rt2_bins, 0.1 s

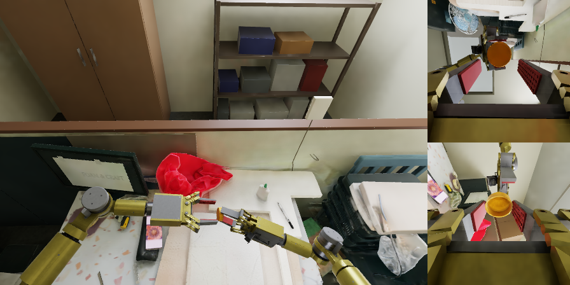R 379 -33 307, 29 94 19, 2 -21 98, 45. L 378 -1 330, 8 -98 -21, 100 8 -1, 63. Base. Camera 67 4 982, 70 0 -72, 2 -100 2

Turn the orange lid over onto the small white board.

0 128 128 128 128 128 128 133 128 131 130 128 128 128 61 128 128 128
